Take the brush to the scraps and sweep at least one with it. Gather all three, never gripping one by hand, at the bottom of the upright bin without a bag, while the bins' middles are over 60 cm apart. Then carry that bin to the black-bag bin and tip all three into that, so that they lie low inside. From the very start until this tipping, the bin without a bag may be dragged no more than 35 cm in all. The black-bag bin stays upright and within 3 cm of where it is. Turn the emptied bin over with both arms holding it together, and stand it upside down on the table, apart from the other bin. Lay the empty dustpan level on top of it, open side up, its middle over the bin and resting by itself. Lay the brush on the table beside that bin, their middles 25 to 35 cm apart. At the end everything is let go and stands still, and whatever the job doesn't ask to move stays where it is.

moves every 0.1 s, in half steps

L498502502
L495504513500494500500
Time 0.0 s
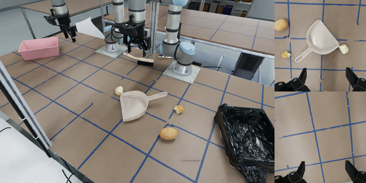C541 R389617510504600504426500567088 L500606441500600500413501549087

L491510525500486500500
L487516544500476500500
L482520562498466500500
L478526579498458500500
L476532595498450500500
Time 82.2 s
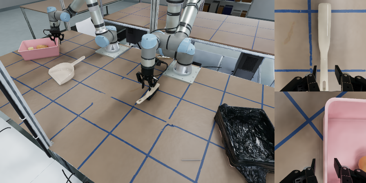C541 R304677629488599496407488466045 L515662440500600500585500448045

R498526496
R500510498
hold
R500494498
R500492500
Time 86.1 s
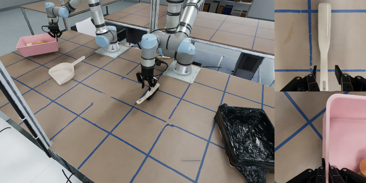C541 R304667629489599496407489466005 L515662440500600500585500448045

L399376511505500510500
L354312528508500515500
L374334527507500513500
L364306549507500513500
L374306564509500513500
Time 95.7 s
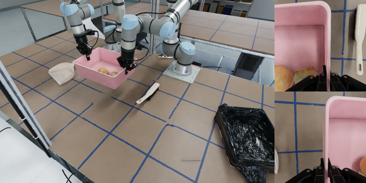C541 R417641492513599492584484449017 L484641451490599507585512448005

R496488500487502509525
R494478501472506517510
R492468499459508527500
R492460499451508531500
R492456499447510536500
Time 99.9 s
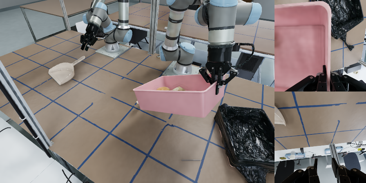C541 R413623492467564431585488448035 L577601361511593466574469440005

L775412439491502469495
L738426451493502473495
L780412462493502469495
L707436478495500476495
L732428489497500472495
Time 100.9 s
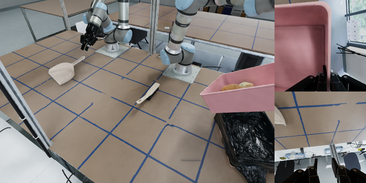C541 R413623492467564431585488448035 L643579355535585461562448442005

L596472512503498488495
L559484508501500494495
L532494503
L516500502
L508502499
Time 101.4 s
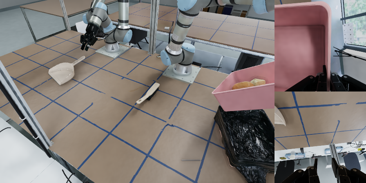C541 R413623492467564431585488448035 L652576356539584462560445442005

L506504499
L504504500
L504504500
L502506500
L502506498
L502506498
L502506498
L502506498
L502504500
L502504500
hold
L502500500491500487495
L502500498479500476495
L502496498468500465495
L500490500459500458495
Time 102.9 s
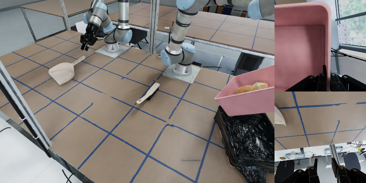C541 R413623492467564431585488448035 L653577355545578456556437445005

L498490500455500454495
L498490502455500454495
L498492504453500453495
L496492504453500453495
L497496506453500453495
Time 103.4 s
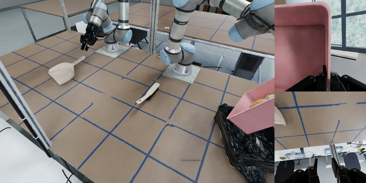C541 R413623492467564431585488448035 L653576355561553441538415463005

L495500507453500453495
L495504507453498453495
L495510507455498453495
L486508516460498460495
L478506524466500465495
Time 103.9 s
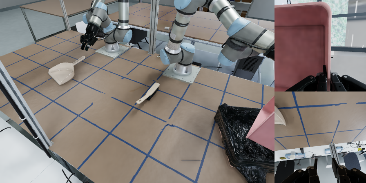C541 R413623492467564431585488448035 L653576355570521432515402485005

L471504531471500471495
L469502531477500476495
L467502534480500478495
L465502534480500480495
L463500534480500480495
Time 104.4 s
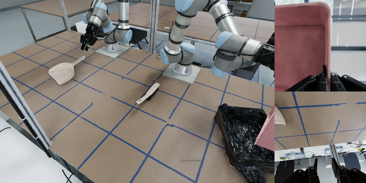C541 R413623492467564431585488448035 L649576360572503430502400498005

L465500532482500482495
L465504534482500482495
L465508534482500482495
L465510534482500480495
L467512532482500482495
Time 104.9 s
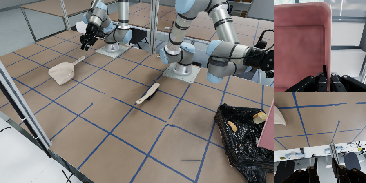C541 R413623492467564431585488448035 L644577365571489431492401507005

L467514532482500482495
L467516532482500482495
L467518532482500482495
L469518529484500484495
L467520530484500482495
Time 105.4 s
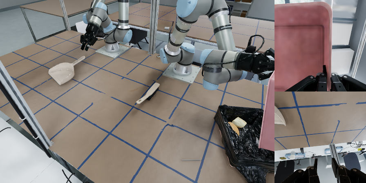C541 R413623492467564431585488448035 L639579369570476432483403517005

L467520532482500482495
L467522532482500482495
L469520529482500482495
L480506518498500498495
L491492507513500513495
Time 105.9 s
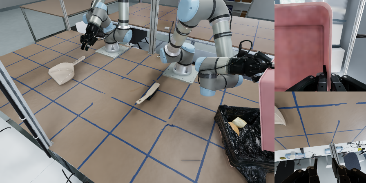C541 R413623492467564431585488448035 L635581373567466435475406524005

L496486502518500518495
L502474498525500528495
L506468495532500533495
L506472495527500529495
L506472495532500533495
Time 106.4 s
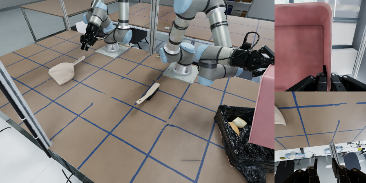C541 R413623492467564431585488448035 L636578372571485431489401511005

L506474497534500537495
L504478498538500540495
L502484502543500544495
L500486504545500546495
L499488506545500547495
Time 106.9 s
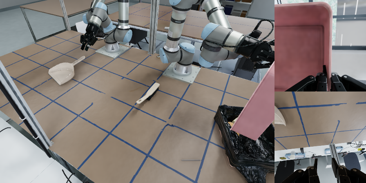C541 R413623492467564431585488448035 L636576371571514431509401490005

L499490508545498547495
L497490508545498549495
L497488508545498549495
L497486508545498549495
L497482510545500549495
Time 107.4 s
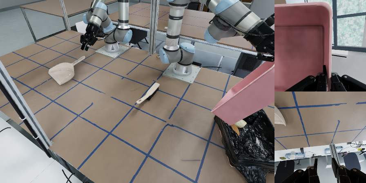C541 R413623492467564431585488448035 L636575371563547438534412467005

L495480511547500547495
L495478511547500547495
L495476511547500547495
L495476511547498549495
L495478509547498549495
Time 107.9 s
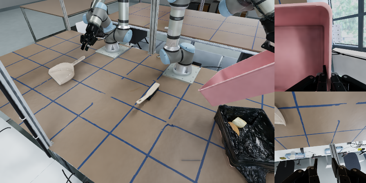C541 R413623492467564431585488448035 L636571372548575454553433447005

L495482509536498538495
L497488506523498526495
L497494506514500515495
L498498504507500507495
hold
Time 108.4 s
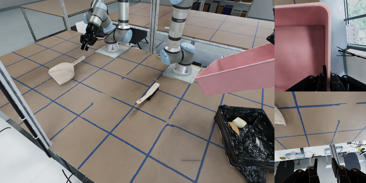C541 R413623492467564431585488448035 L635570373537585464561448440005

hold
hold
hold
hold
L489506495
L456526487499500506495
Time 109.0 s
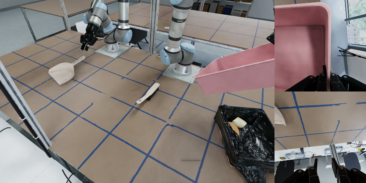C541 R413623492467564431585488448035 L635570373537586464561449440005

L405558476497500514495
L339598465499500524495
L271638464500500534495
L302618473501500528495
L255646484504500534495
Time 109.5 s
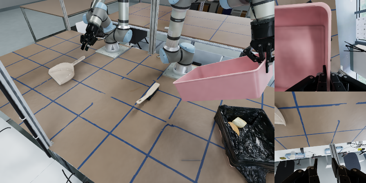C541 R413623492467564431585488448035 L615582368527589464566455440005

L314610494503500524495
L256642512507498531495
L310610514507498523495
L247646541511498531495
L303614537511498525495
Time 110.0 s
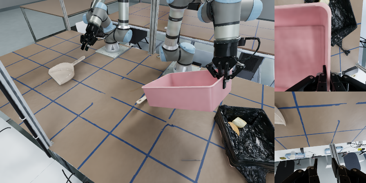C541 R413623492467564431585488448035 L580602369513594467573468439005

L240650574515496531495
L298618564512496523495
L242652608519494528495
L302618589516496520495
L255648639523494526495
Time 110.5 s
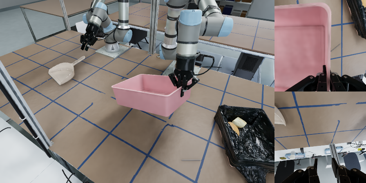C541 R413623492467564431585488448035 L546622380501597475578484439005

L313614612518496518495
L276642663526492521495
L331608631520494516495
L304632682528492515495
L354600644521494512495
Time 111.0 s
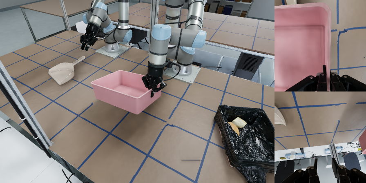C541 R413623492467564431585488448035 L516641401492599486580498441005

L335618688527492511495
L379590648521494508495
L369604685525492507495
L371608707527492505495
L399586670523492504495
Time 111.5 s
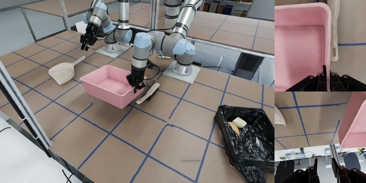C541 R413623492467564431585488448035 L495656427487599498582510444005

L408584675522492502495
L428574656520494500495
L445560630516494500495
L464542594510496501495
L478526559506498499495
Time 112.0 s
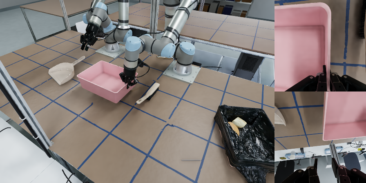C541 R413623492467564431585488448035 L485666447487599507584515448005

L487514532
L494506517
L497504508
L499502506
L498502504
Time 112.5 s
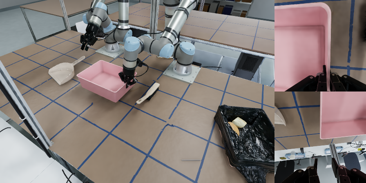C541 R413623492467564431585488448035 L484668451487599508584515448005

L500502504
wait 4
R502508502500500500495 L500512500
R502514504500500500495 L498524500
R505520506500500500495 L498536500
R504520504 L500532500
R505522506 L500536500
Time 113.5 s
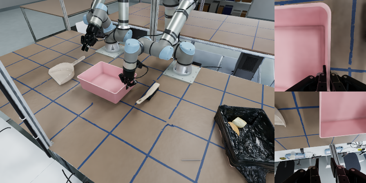C541 R414625492467564431585488448029 L484671451487599508584515448005

R505522506 L500538500
R505524506 L500542500
R505520506 L500536500
R507524505 L500530500
R507530507 L500524500
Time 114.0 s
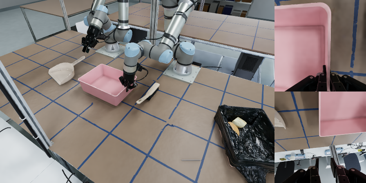C541 R414628493467564431585488448029 L484676451487599508584515448005

R509534509 L500518500
R509538509 L500514500
R509540511 L500510500
R509542511 L500506500
R509542511 L500502500500500500525
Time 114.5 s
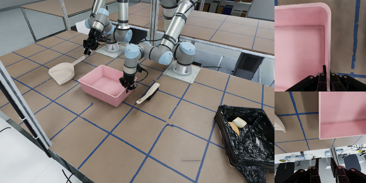C541 R415633494467564431585488448029 L484678451487599508584515448005

R509544511 L500500498500500500525
R509544511 L500500498500500500525
R509544511 L500500498500500500525
R509544511 L502496504492498505516
R509546513 L505494508485498510500
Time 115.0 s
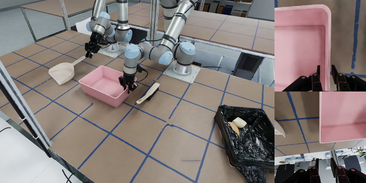C541 R417639496467564431585488448029 L484678451487599507584515448030

R511546513 L509490513477496512500
R509544513 L509486513475496515500
R509546511 L512486515472496517500
R509546511 L512484515472494517500
R511548513 L512484517470494517500
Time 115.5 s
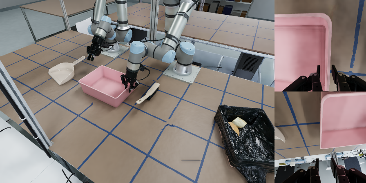C541 R418646497467564431585488448029 L485677453479598494584515448030

R511544511 L512484517470494517500
R511546513 L512484517470496517500
R511546513 L512486517470496517500
R509546513 L512486517470496517500
R509544513 L512486517469496515500
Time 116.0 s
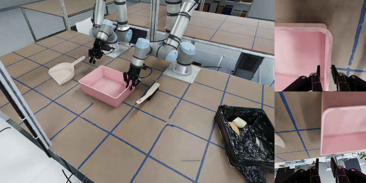C541 R419653499467564431585488448029 L487675455471593479584514448030

R509546513 L512488517470494517500
R509546513 L512488517470494517500
R511548513 L512490517468494518500
R511544511 L512490517470496517500
R511544511 L512492517470496517500
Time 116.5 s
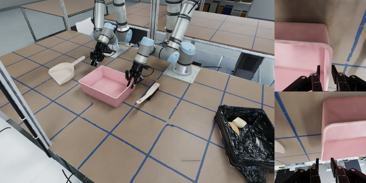C541 R421659501467564431585488448029 L488674458464586463584514448030

R509546513 L512494519470496517500
R509546513 L512496519470494517500
R509544513 L512496519471494515500
R509546513 L514496519471494515500
R511546513 L514496519472494517500
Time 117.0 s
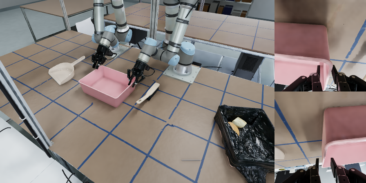C541 R422665503467564431585488448029 L490673460458576451585513448030

R511548513 L514496519470496517500
R511544511 L512496517472496517500
R507534507500500500470 L509498513477496512470
R505524506500500500470 L507498507485498508470
R502514502500500500470 L504500504492498505470
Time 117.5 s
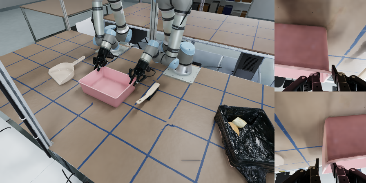C541 R423672504467564431585488448026 L492672462454565440585512448024

R502508502
R502506500500500500478 L500500500498500500482
R500504500500500500493
R500492502506500497495 L502488502504500498495
R500480504509500493495 L502476502510500495495
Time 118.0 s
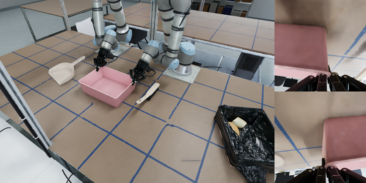C541 R424672504467564431585488448005 L492672463454564439585512448005

R503468506513500491495 L502466504513500493495
R503458506517500490495 L502456504515500490495
R503454506517500490495 L502452504517500490495
R503450506519500488495 L504450504517500488495
R503458506515500490495 L502456504515500490495
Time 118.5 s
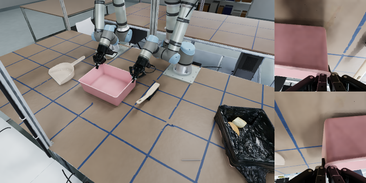C541 R424667505470571437584488447005 L492667463457571445585512449005

R503458506517500488495 L504456504519500490495
R503458506521500488495 L504456504521500488495
R503454506523500486495 L504454504525498485495
R503452506526500483495 L505450506527498485495
R503460506521500488495 L504458504521498488495
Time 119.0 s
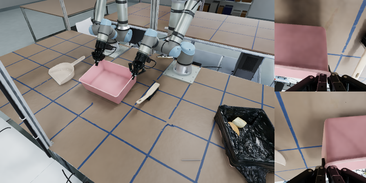C541 R424660506476580445583488446005 L492661464462580453586512451005

R503460506525500485495 L505458506523500486495
R505458508526500483495 L505458506526500483495
R505456508530500481495 L505454506530500481495
R503460508526500483495 L505458506526500483495
R505458510530500481495 L507456507530500483495
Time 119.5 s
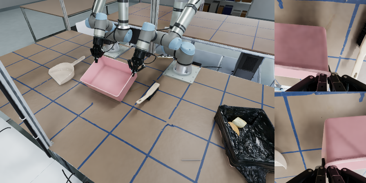C541 R425655506483588457582489445005 L493655465470589465587511452005

R505456510532500481495 L507456507532500481495
R505456510534500480495 L507456507534500480495
R505454512540500476495 L507454509540500476495
R507454511545500473495 L507452511545500473495
R505462512538500476495 L507460509538500476495
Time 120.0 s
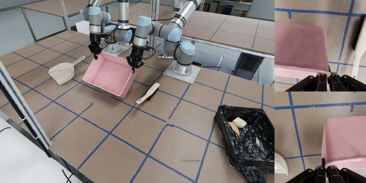C541 R426648508493596474581490443005 L494649466480596482588510454005

R505474508528500483495 L507470507528500483495
R503484506517500490495 L504480504517500490495
R500490504510500495495 L502488502510500495495
R500496502 L502494500
hold
